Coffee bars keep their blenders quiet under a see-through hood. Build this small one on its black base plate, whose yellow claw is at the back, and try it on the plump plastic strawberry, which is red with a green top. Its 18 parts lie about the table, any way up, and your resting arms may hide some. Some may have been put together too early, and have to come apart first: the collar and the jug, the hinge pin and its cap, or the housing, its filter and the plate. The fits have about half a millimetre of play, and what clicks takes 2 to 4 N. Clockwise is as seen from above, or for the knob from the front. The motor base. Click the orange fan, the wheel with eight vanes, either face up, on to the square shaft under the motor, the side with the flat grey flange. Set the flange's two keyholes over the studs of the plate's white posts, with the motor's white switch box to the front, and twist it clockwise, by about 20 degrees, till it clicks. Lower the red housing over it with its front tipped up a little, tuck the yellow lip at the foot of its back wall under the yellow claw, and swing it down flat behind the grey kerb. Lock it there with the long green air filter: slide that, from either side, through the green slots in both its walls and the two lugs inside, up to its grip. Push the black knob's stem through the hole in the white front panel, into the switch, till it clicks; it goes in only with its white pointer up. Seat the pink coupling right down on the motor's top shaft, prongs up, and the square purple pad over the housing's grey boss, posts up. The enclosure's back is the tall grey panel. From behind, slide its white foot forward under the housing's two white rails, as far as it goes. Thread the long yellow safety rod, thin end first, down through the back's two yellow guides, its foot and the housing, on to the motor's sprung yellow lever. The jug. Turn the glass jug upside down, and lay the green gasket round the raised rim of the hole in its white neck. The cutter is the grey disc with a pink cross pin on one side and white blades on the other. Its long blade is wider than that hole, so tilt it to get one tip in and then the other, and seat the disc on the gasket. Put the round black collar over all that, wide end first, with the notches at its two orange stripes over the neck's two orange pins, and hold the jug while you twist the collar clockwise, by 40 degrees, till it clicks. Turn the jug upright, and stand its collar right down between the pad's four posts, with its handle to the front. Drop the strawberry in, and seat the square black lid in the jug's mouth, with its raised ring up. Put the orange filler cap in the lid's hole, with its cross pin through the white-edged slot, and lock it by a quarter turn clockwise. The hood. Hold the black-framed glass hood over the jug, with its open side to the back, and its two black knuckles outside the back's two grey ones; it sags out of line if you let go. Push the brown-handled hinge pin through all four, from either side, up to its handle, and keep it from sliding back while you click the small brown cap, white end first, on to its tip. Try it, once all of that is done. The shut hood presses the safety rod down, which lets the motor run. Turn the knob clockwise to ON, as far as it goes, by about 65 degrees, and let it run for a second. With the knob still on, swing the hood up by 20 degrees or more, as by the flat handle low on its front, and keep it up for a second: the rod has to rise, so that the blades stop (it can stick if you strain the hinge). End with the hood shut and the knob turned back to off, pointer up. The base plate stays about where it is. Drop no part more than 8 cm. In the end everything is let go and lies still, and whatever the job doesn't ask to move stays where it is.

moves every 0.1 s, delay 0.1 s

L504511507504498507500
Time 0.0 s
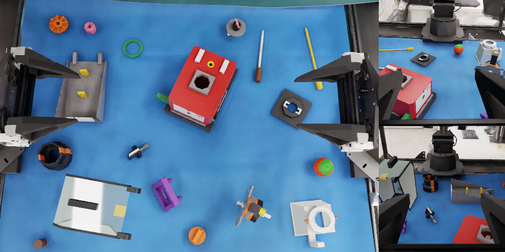C577 R544626287400499501501498600068 L458625290599510503503492400069

L507521514508496513500
L509527520510495517500
L509526521510495518500
L507526521510497519500
L506526519509498519500
